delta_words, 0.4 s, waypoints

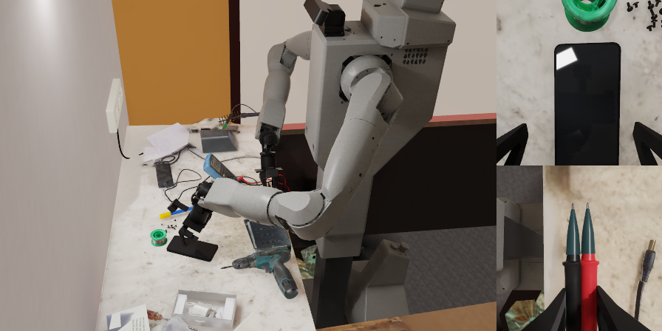R 83 1275 1681, 6 89 -46, -99 1 -11, 24. L -196 1244 1398, -33 94 11, 33 1 94, 89. Camera 1316, 0 56 83, 100 0 0

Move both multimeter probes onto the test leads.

R left 9 up 23 away 10 tipaway 0 close 9 L right 0 tipright 1 open 1
